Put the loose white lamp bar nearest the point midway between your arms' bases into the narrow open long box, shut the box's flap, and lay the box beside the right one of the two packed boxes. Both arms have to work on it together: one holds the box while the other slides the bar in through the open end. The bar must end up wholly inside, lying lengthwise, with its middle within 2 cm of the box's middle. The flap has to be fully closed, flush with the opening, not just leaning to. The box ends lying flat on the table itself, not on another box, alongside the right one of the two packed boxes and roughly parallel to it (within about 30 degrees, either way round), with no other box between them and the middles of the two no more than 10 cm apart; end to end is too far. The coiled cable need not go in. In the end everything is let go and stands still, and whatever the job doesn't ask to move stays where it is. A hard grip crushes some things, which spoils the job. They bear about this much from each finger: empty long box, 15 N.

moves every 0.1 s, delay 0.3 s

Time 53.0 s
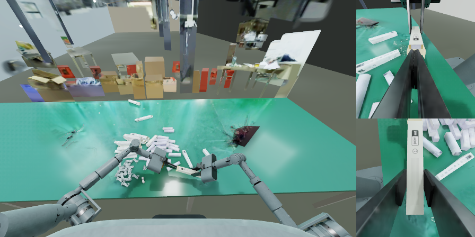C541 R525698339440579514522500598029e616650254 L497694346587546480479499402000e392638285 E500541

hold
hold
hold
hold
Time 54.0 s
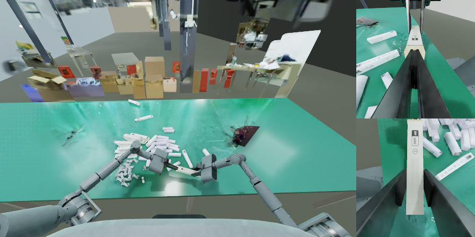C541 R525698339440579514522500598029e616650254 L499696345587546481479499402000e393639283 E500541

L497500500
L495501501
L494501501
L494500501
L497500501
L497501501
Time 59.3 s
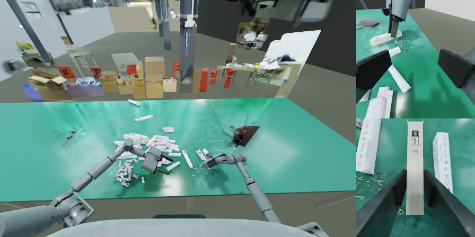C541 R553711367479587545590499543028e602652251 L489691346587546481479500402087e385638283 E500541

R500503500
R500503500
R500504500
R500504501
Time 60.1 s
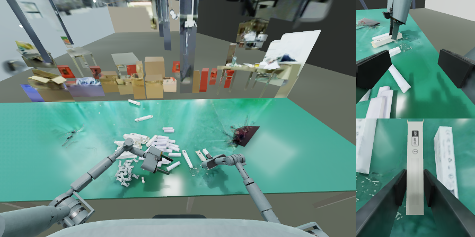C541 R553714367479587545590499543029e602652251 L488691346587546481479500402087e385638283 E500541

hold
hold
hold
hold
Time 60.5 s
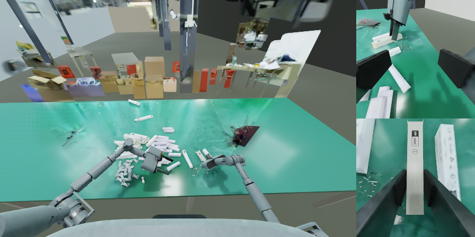C541 R553715368479587545590499543029e602652251 L488691346587546481479500402087e385638283 E500541

R500500500500501500520
R500500500500501500520
R500499500500500500506
hold
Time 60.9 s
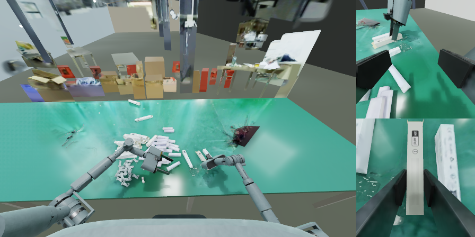C541 R553715368479587545590499543035e602652251 L488691346587546481479500402087e385638283 E500541

R500496500
R500494499
R501490498
R501488498
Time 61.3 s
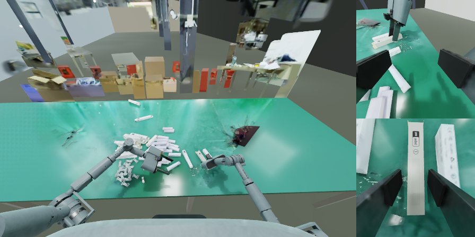C541 R553715368479587545591499543048e602652251 L488691346587546481479500402087e385638283 E500541

R501487497
R502487497
R503487496
R503488495
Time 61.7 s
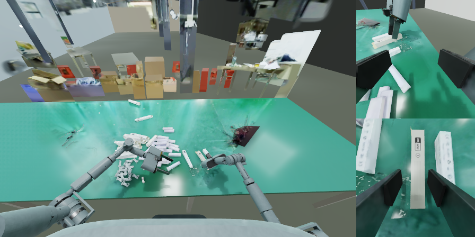C541 R552711367479587545590499543048e602652250 L488691346587546481479500402087e385638283 E500541

R503489495
R503488494
R503488494
R503489495
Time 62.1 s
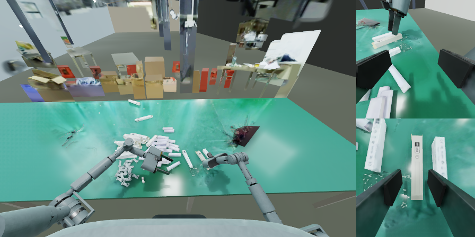C541 R554706365479587545590499543048e603652249 L488691346587546481479500402087e385638283 E500541

R502492496
R501495498
R501497499
hold
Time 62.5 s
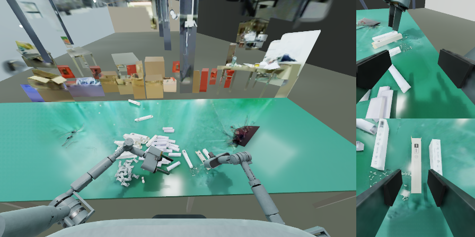C541 R555701363480587545590499543048e604652248 L488691346587546481479500402087e385638283 E500541

hold
hold
hold
hold
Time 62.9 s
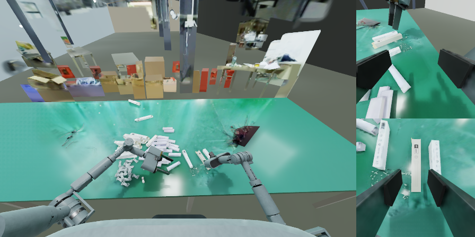C541 R555700362480587546590499543048e605652248 L488691346587546481479500402087e385638283 E500541

hold
hold
hold
hold
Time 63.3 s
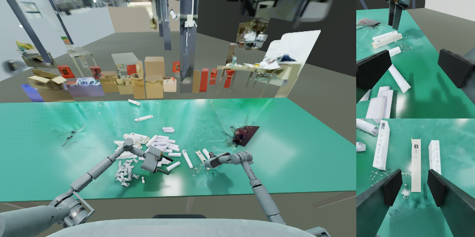C541 R555700362480587546590499543048e605652248 L488691346587546481479500402087e385638283 E500541

hold
hold
hold
hold
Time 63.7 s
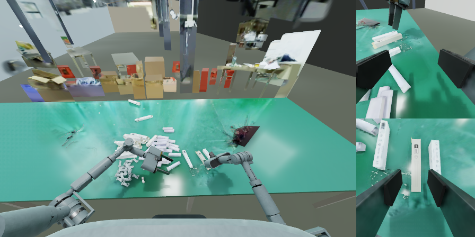C541 R555700362480587546590499543048e605652248 L488691346587546481479500402087e385638283 E500541

done
